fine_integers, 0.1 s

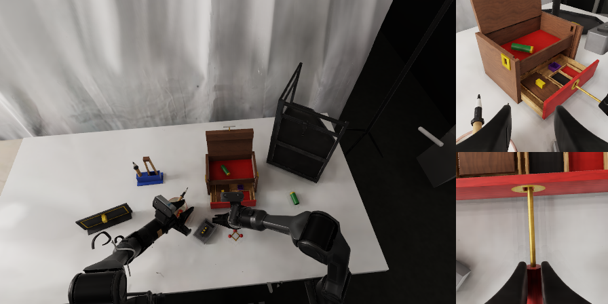R 258 -20 44, 29 2 -96, -4 -100 -3, 13. L 286 147 150, 65 -66 -38, -71 -70 1, 38. Camera -121 25 1057, 56 -4 -82, -9 -100 -1
25844,-2010,4418,-30826,690,-4589,1316,28579,14680,14956,21282,-8809,14201,3846

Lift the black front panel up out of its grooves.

24366,-2008,4520,-30806,578,-4436,0,28575,14681,14951,21269,-8815,14220,3992
